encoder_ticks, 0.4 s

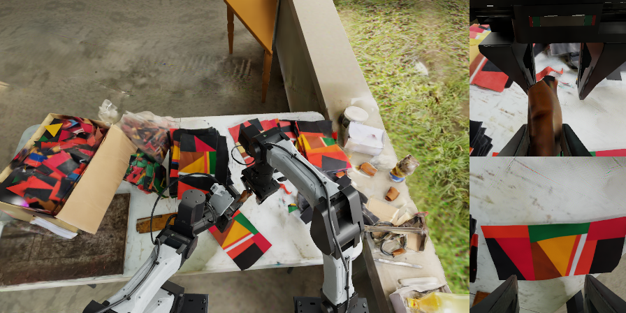R joints 32 114 104 -82 -9 85, 299 -8 139, -12 12 -99, -79 -61 2, 47. L joints -22 55 24 6 25 12, 265 49 163, 60 -69 -39, -76 -65 -2, 23. Camera -122 45 970, 56 1 -83, 2 -100 0
2416,3348,3235,1113,1942,3010,47,1802,2673,2315,2114,2335,2189,23

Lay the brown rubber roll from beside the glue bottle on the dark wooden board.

2335,3370,3290,1062,1959,2871,47,1934,2523,2331,1853,2330,2208,18
